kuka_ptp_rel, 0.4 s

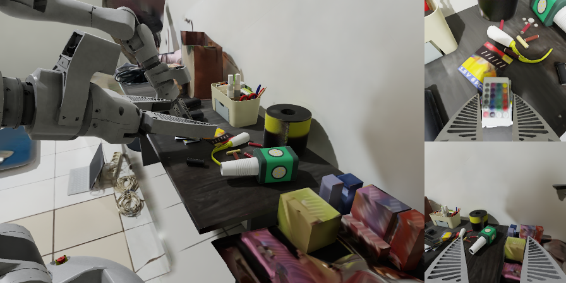R joints -127 4 8 -164 6 -16 6, 344 -259 303, 94 0 -34, -1 -100 -2, 119. L joints -4 37 70 -67 -36 44 -32, 632 143 43, 28 -35 -89, -78 -63 0, 63. Camera 70 -648 514, 57 67 -48, 76 -65 0

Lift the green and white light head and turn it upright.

L: PTP_REL {A1 -1.22, A2 2.59, A3 -1.67, A4 -7.15, A5 -1.91, A6 5.87, A7 1.23}
L: GRIP(64.4)
